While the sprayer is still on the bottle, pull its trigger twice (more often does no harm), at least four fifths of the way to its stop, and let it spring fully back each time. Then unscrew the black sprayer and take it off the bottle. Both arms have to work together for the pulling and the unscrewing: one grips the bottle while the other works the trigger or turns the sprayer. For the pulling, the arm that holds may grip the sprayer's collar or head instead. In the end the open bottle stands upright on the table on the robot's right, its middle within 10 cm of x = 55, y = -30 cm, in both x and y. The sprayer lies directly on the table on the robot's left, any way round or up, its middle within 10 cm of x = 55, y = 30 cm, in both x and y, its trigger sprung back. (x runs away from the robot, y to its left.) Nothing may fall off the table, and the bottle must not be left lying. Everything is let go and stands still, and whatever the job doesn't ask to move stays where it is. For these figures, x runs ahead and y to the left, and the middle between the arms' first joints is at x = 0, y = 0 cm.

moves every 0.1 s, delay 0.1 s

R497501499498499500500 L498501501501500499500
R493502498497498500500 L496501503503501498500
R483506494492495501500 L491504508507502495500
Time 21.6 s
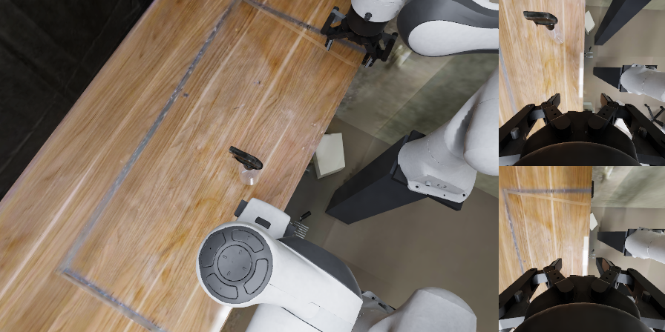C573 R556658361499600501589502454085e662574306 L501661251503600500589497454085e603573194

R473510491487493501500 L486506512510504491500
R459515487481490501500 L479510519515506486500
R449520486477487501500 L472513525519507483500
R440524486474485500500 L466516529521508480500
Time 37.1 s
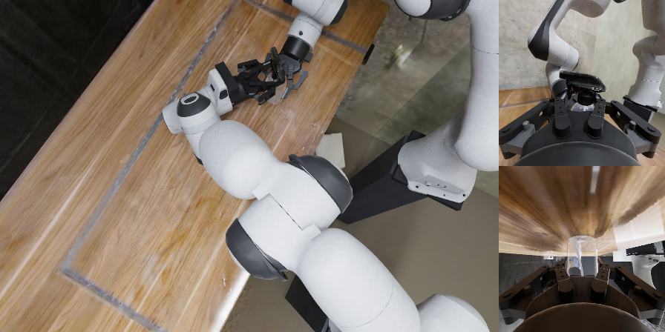C573 R519721372455538419587500451056e583598366 L522700380588500547547491412052e518629269

R500501498 L499500502500500500531
L500501501500501500522
R501501503 L500502500500501500513
R501501503
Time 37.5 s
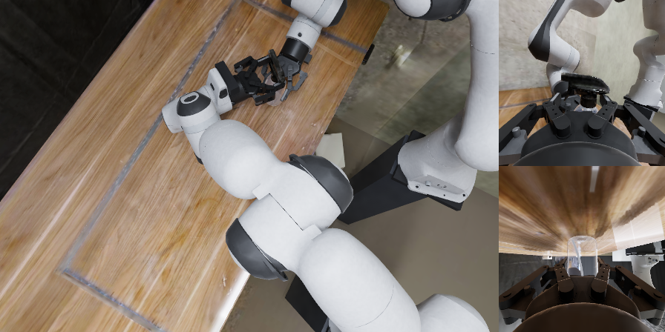C573 R519721371455537419587500452056e583598366 L522700380588501548547491412083e518629269

R501501503
R501501503
R501501503
R500501502
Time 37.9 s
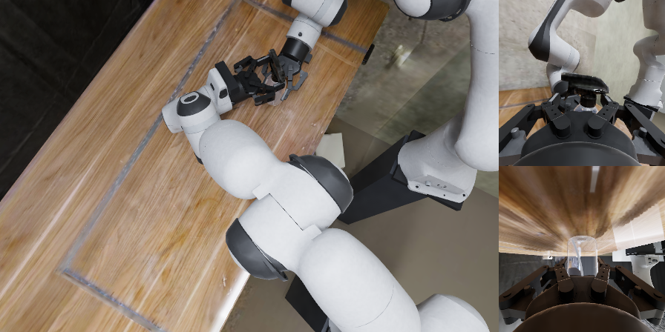C573 R519722371455538419587500451056e583598366 L522700380588501548547491412085e518629269

hold
hold
hold
hold
hold
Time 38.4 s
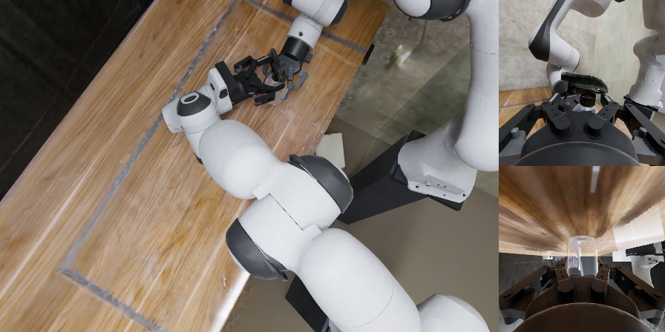C573 R519722372455538419587500451056e583598366 L522700380588501548547491412085e518629269

hold
hold
L500499499500501500465
L500499498500501500465
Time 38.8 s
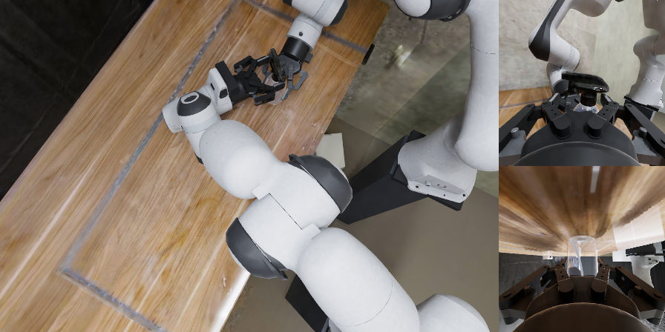C573 R519722372455538419587500451056e583598366 L522701380588500547547492412083e518630269

L500500498499500500469
L501500498499500500479
L501500499499500500489
R499500498
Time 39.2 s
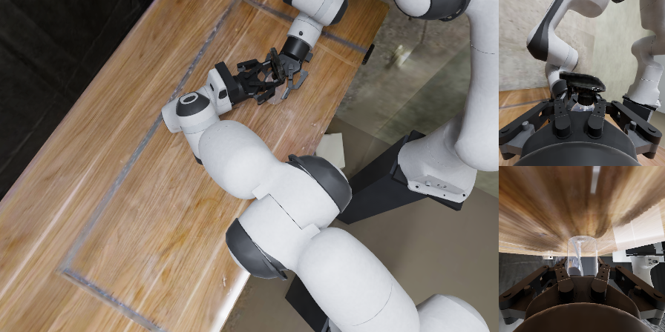C573 R519722372455538419587500451056e583598366 L522700379589500546546492412051e518630269

R499500497 L500500502
R499500497 L500500502
R499500497 L500500503499499500522
R499500498 L500500503499499500522
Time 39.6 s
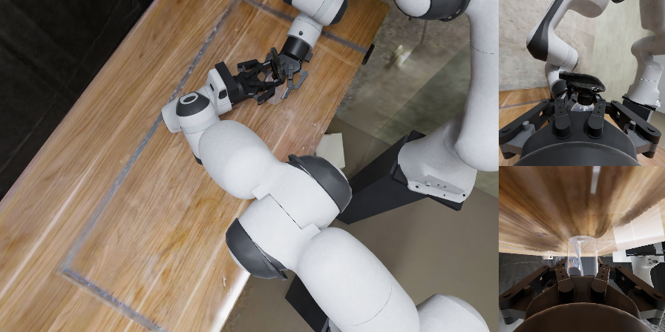C573 R519722372455538419587500451056e583598366 L522700379589500546546491412052e518630269

R499500498 L500500503500499500531
L500499502500499500522
R501499503 L499498501500499500513
R502499504 L499498500
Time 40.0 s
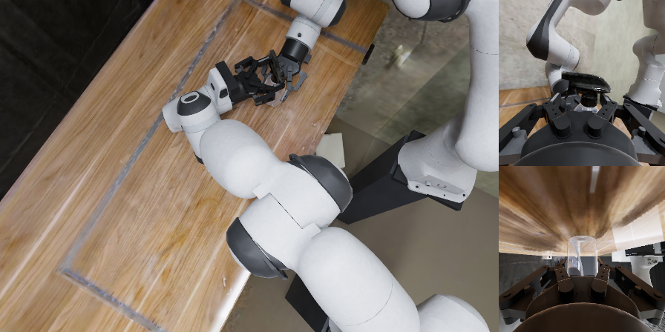C573 R519722371456538419588500452056e582598366 L522701380588501547547491412083e518630269

R502499504 L499498499
R501499503 L499497499
R501499503 L500497499
L500497499
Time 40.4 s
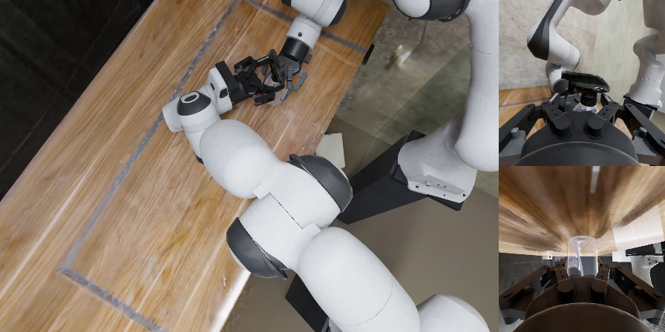C573 R519722371455538419588500452056e582598366 L522701380588501547547491412085e518630269

L500498499
hold
hold
hold
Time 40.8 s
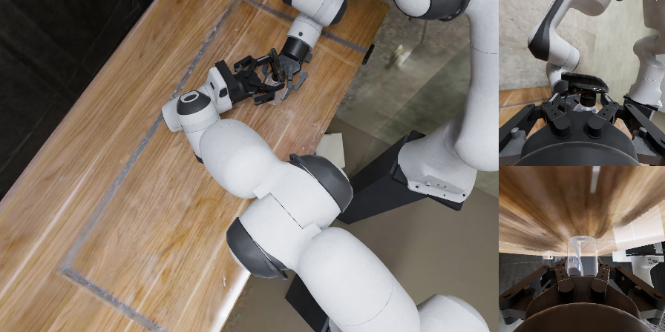C573 R519722372455538419587500451056e583598366 L522700380588501547547491412085e518630269

hold
hold
hold
hold
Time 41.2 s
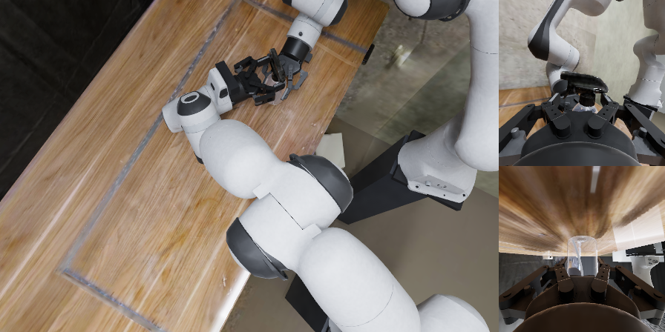C573 R519722372455538419587500451056e583598366 L522701380588501547547491412085e518629269

hold
hold
hold
L502500500501500500460
L504500499501500500460
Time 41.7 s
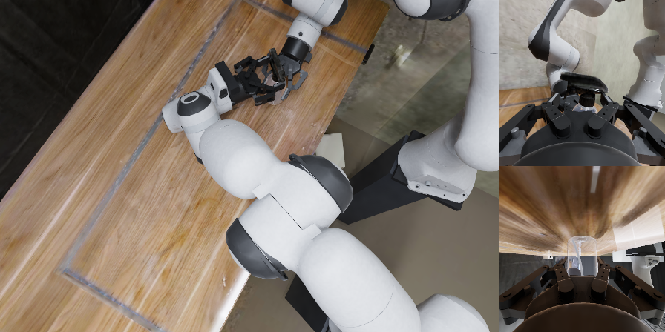C573 R519722372455538419587500451056e583598366 L522700380588501547547491412083e518629269

L503500499501500500460
L502500499501501500465
R500500500500501500490 L502500498501499500475
R500500498500502500490 L501500499501497501484
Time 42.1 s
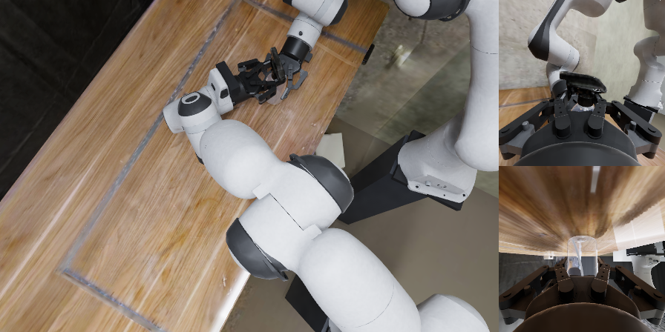C573 R519722372454538419587500451056e583598366 L522700380588501548548490413051e518628269

R500501497500504500490 L500500500501491501487
R500501498500507500490 L499500500501486501487
R500501498500511500490 L498500500501479501487
R501500499501513500490 L498499499501475501490
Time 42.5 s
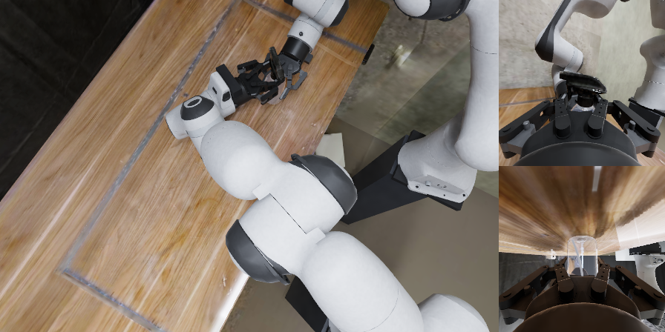C573 R518722372451537421585500447056e583598366 L521700381583500556555490417049e518624267

R503499498502516500490 L499498498500471501490
R504500498502519500490 L499497496500470502490
R505500497502520500490 L499497494500469502490
R505500497503520500490 L499497493499470503490
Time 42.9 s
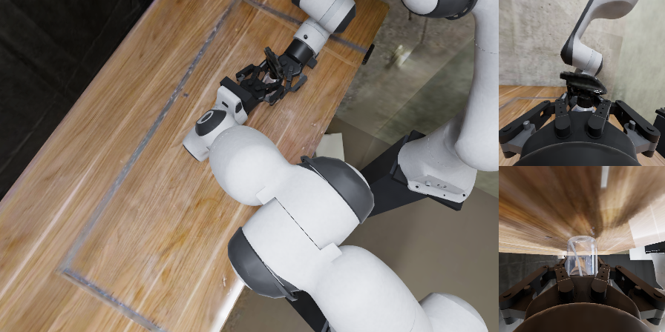C573 R517722373438536430574498433056e584595365 L520700382563499578577490437048e520613263

R505500497503519500490 L499496492499470502490
R505500498503517499490 L498496492499471502490
R505500499503515499490 L498496492500475502490
R504500502504513499490 L497495493500478503490
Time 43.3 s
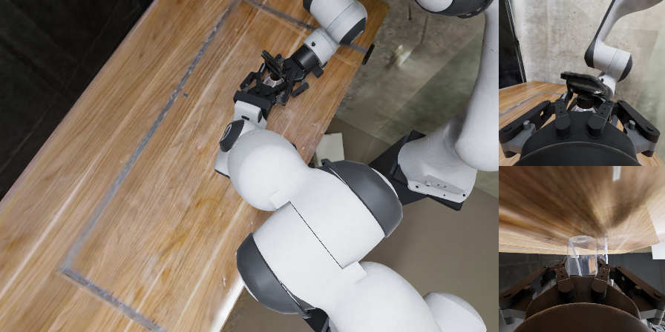C573 R517722372426535443561498421056e587591363 L519700382535500594593489465048e524603259

R503500504504510499490 L497495494501484502490
R502500505504507499490 L497495496501489502490
R502500506504505499490 L497488498502494502490
R500500508504503499490 L496482499502497502490
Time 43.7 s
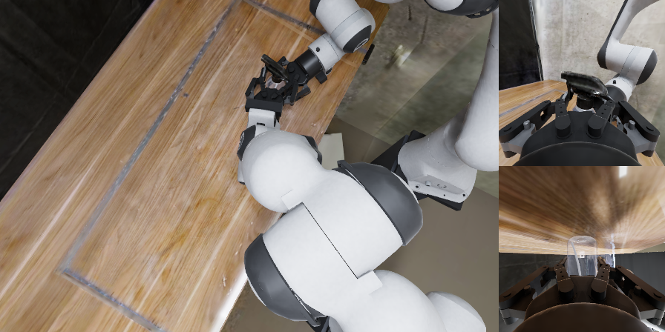C573 R517722371422536449554498416056e588589361 L519700380519501598598490482047e526599258

R500501508504503499490 L496477500
R500501509503502499490 L496473501
R501503509503502499490 L497475501
R503506508502502499490 L499478501
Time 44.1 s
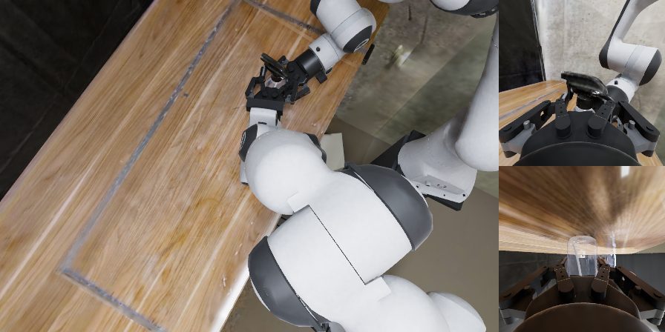C573 R517720371421536450553499415056e589588360 L519698380516503599598491484047e528597257

R504509508502502498490 L499481501503500500490
R504511508501502498490 L499483501503500500490
R504511508501502498490 L499483502503500500490
R503510509501502498490 L499483502504500500490
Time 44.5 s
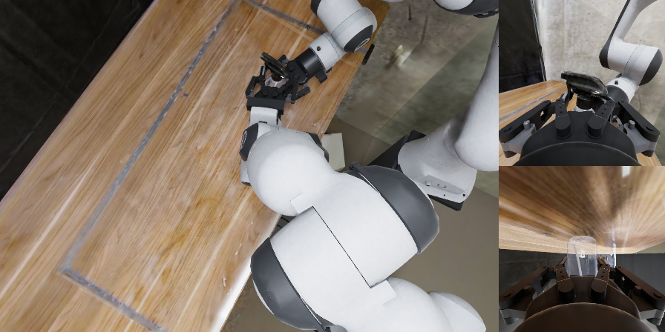C573 R517719371421536450553500415056e590587360 L519697379516503599598491484047e528595256

R503511508501502498490 L499484502504501500490
R503511507 L499487502503501500490
R501507504 L498497499
R499504499 L497504500
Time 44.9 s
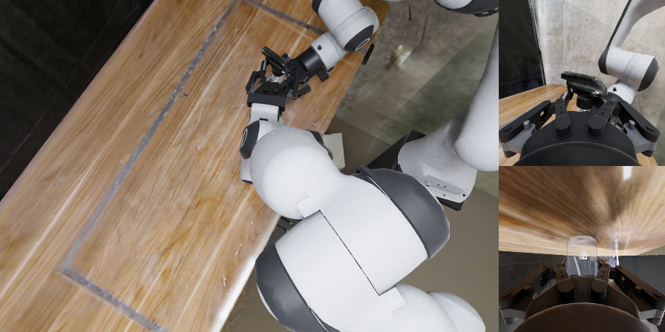C573 R518721374420538453550500414056e590587360 L519691380517501599598493484047e530593255

R497502496 L497507501
R497501494 L498507502
R498499495 L498506503
R500499497 L499506504
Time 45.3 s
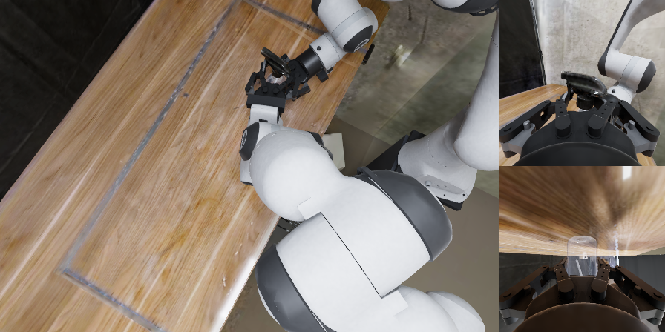C573 R517722374420538453551499414056e590588361 L519692379516501599598492484047e530593254

R501499498 L499505504
R502499499 L499503504
R502499499 L499501505
R502499499 L499500504
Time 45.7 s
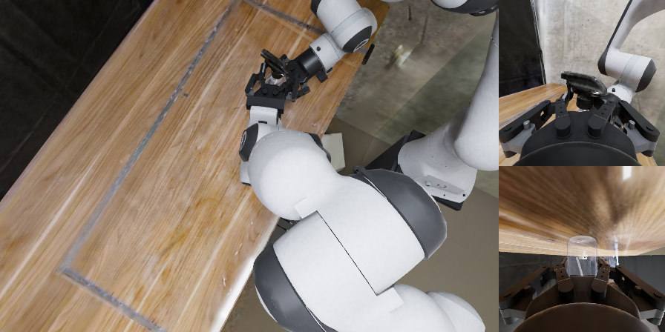C573 R517722373420538453551500414056e589588361 L518693379516500599598492484047e529594255

R502499499 L500500503
R501499499
R501499499
hold
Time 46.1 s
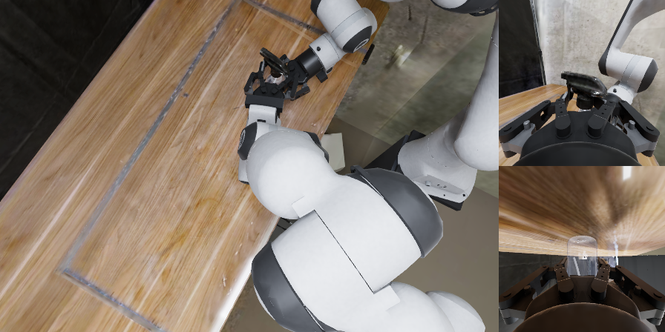C573 R517722373421538452551500414056e589588361 L518693380517500599598492483047e528595255

hold
hold
hold
hold
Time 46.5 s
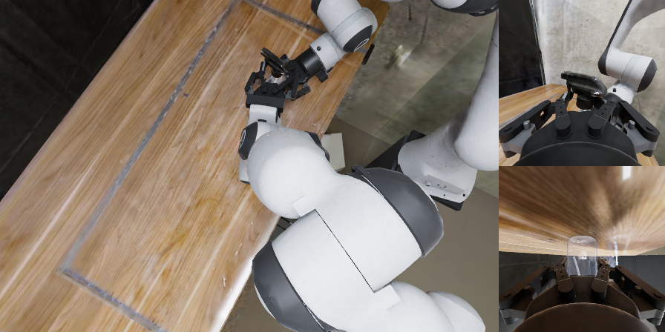C573 R517722373421538452552500414056e589588361 L518693380517500599598492483047e529595255

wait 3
L500494500
L500488500
L500471500
L501456499
L500435494
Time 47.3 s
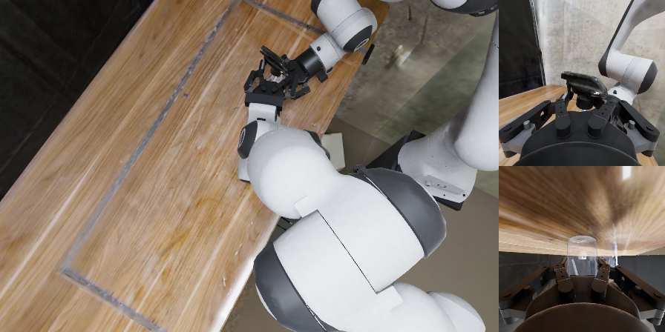C573 R517722373421538452552500414056e589588361 L518690381517499599598492483047e530593254

L499420488
L488430462493502505490
L477446437487504510490
R501499500500500500528 L466472417483506514490
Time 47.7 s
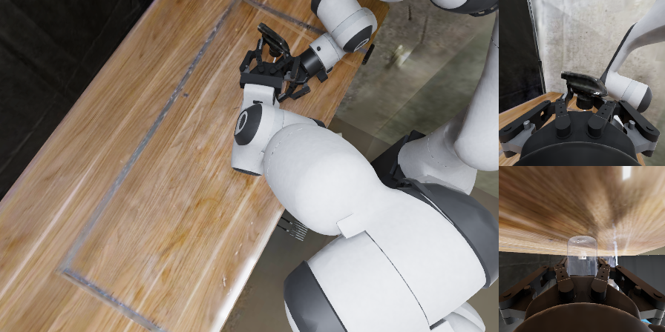C573 R517722373421538452552500414056e589588361 L515670380520501598598494481047e538583247

R501499500500500500528 L458491407480507516490
R501499500500500500528 L460506407479508517490
R500499500500500500521 L464513412478509518490
R500499500500500500512 L469518419477510519490
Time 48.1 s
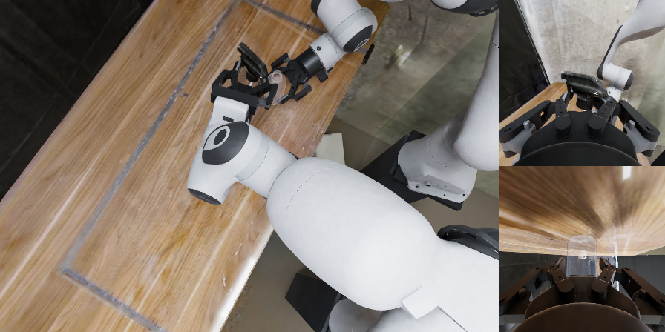C573 R517722373421538452552500414077e589588361 L501666357526523594596506472047e546574235

L472520425477511520490
R504498502 L473521429477511521490
R507497504 L473523431477511521490
R517491510 L473525432477512521490
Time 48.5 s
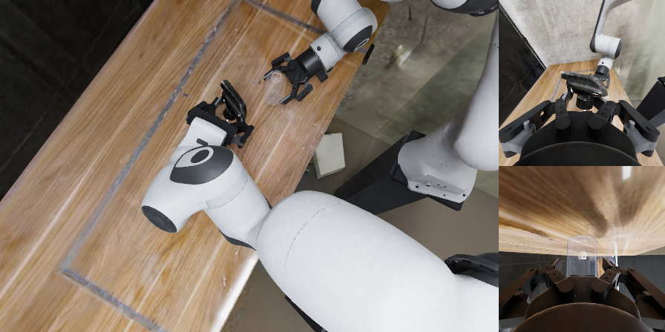C573 R518722373421538452552500415085e590588361 L489672335529551581588518457047e549571228

R525485515 L472526434477512521490
R536475521 L472528435477512521490
R543466526 L471529436477512521490
R540460524 L471532437478512520490
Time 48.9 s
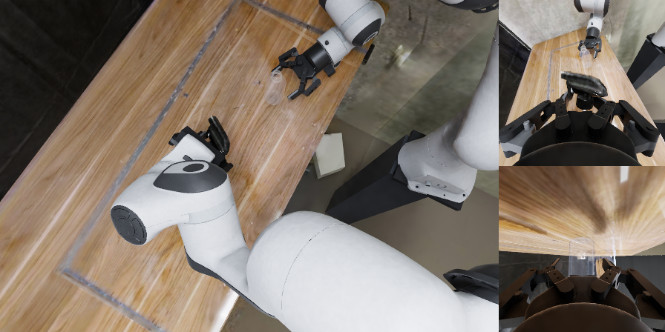C573 R525720378422538451553500415085e593587361 L479681315525575562577524440047e550571226

R535458520 L471535436478512520490
R523464512 L471540435478511520490
R514471505 L471546435479511519490
R506482500 L471552436480511518490
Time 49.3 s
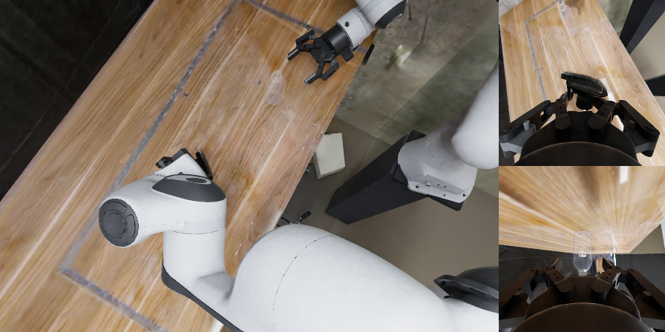C573 R535710385421538452552501415085e601582360 L467690297512591539563523426047e548571225

R502489497 L471557436480511517490
R501494497 L472565438482510515490
R501496498 L473571441484509513490
R501496499 L479572452490506508490
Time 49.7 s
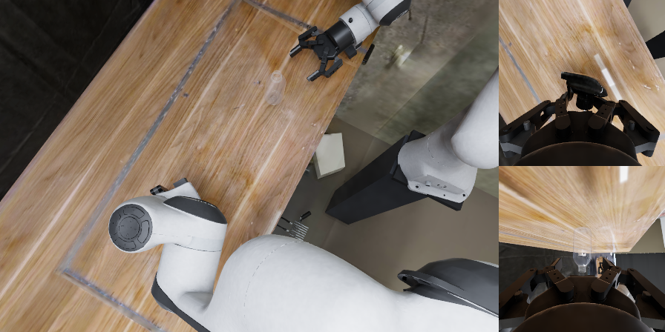C573 R536707385421537452552500415085e603580358 L456705278497598519550518415047e542574227

R501496499 L485571462494504504490
R500496500 L492557476498503501490
R500496500 L496544485499503500490
R500498500 L497529493
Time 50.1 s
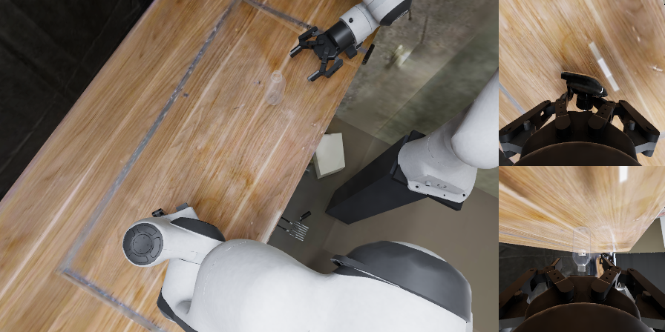C573 R536707384421537452552500415085e603579358 L452723267493599512548514413047e531580230

L497518499
L498512501
L500509500
R500502501 L501507499
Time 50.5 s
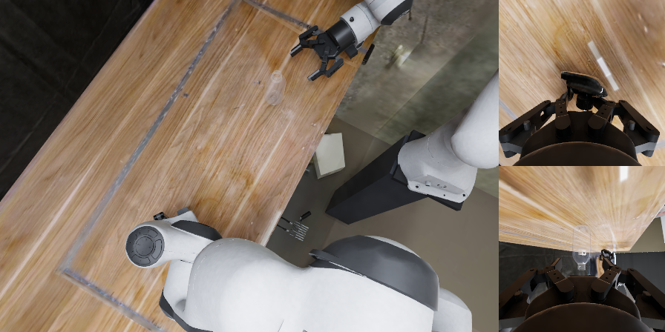C573 R536706384420537452552500414085e604579357 L451729266493599511547513413047e527583231

R500502501 L501506498
R500502501 L501505498
R500502501 L501505498
R500502501 L501505498501501500538
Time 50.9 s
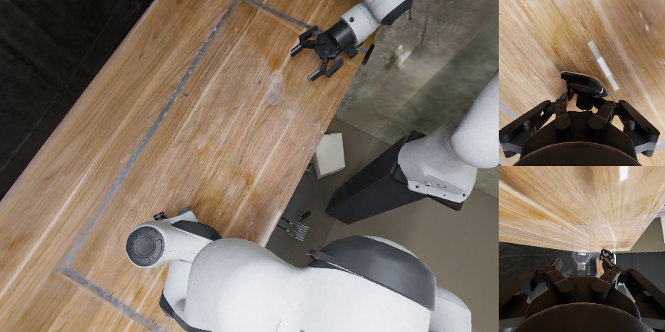C573 R536706384420537452552500414085e604579358 L451729266493599511546513412047e526583231

L501503499501500500538
L502501500501500500536
L502500501501500500527
L502499501500500500518
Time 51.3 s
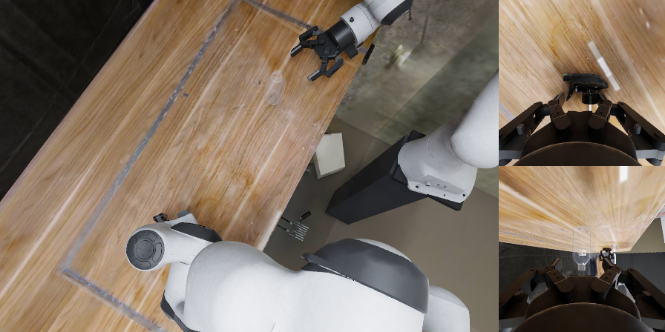C573 R536706384421537452552500414085e604579358 L451730266493599512546514412072e525584231

L502499500500500500509
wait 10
L500498500
L500494500
L500491500
L501481500
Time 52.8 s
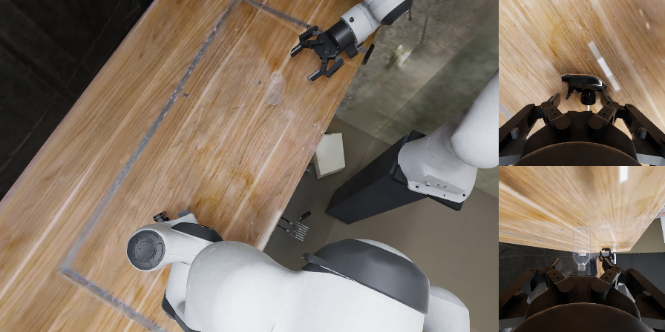C573 R536706384421537452552500414085e604579358 L451730266493599513545514412085e525584230

L502472500
L503459499
L505450498
L505449497
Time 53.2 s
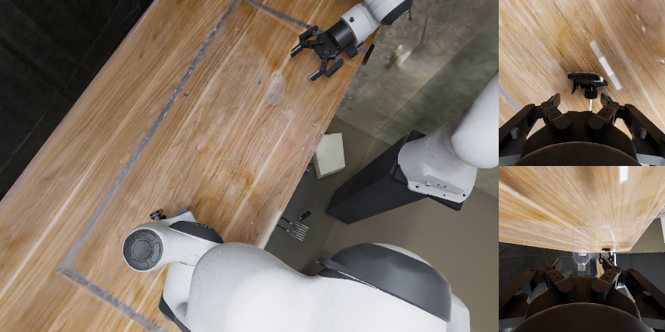C573 R536706384421537452552500414085e604579358 L450723267491599514545516412085e529581229

L506452496
L507465495497499498500
L507476494497499498500
L507488493497498498500
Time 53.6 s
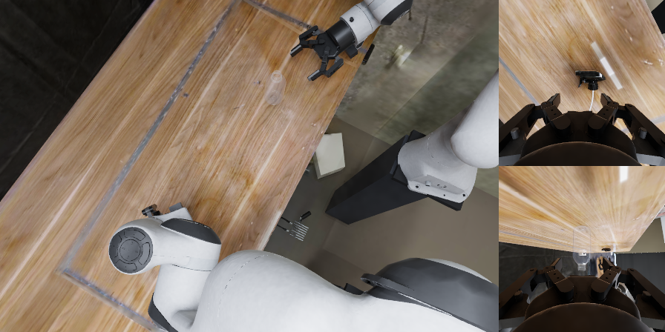C573 R536706385421537452552500414085e604579358 L450709268491598515544518412085e538575226

L506496493497498498500
L505500493497499497500
L504501494497499497500
L503500495497499498500
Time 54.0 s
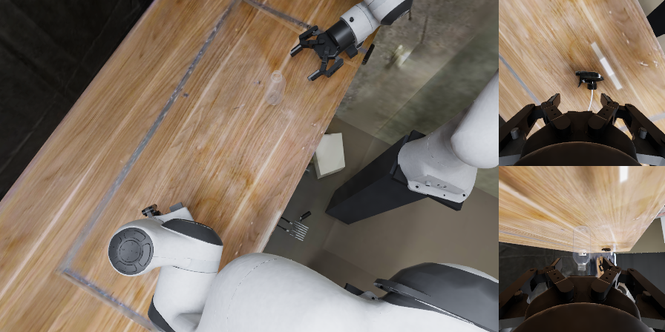C573 R536706385421537452552500414085e604579358 L451708267491598515545517412085e540574225

L502499495497499498500
L501499496497499499500
L500498498
hold
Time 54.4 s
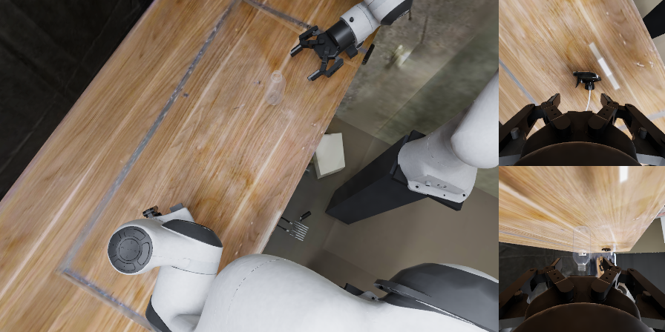C573 R536706385421538452552500414085e604579358 L451708266492599513545515412085e540574225

hold
hold
hold
hold
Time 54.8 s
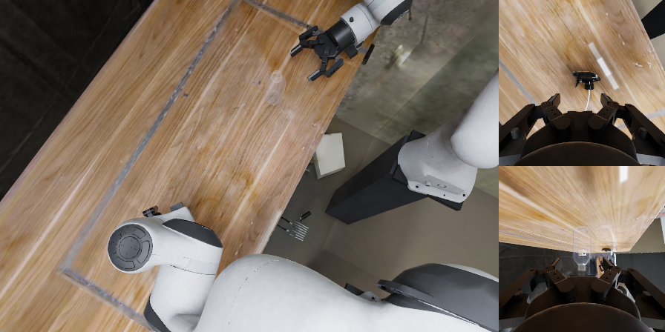C573 R536706385421538452552500414085e604579358 L452707266493599512546514412085e541574225

hold
hold
hold
hold
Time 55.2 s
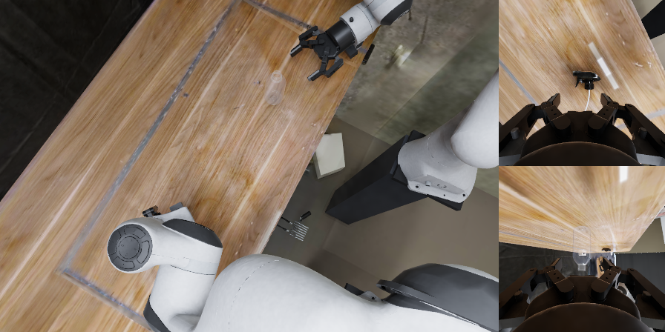C573 R536706385421538452552500414085e604579358 L451707266492599512546514412085e541574225

hold
hold
hold
hold
